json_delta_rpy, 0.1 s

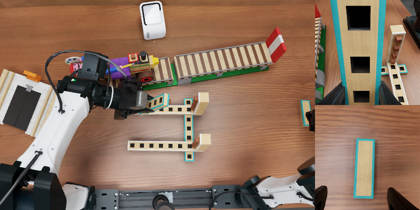R 242 -506 81, 53 -3 -85, -7 -100 0, 57. L 251 41 218, -6 -89 -44, -99 10 -7, 31. Camera 22 33 910, 31 -2 -95, -3 -100 1

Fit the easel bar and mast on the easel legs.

{"right": {"position": {"x": 0.8, "y": -0.9, "z": -4.1}, "grip": 0.56}, "left": {"grip": 0.00}}
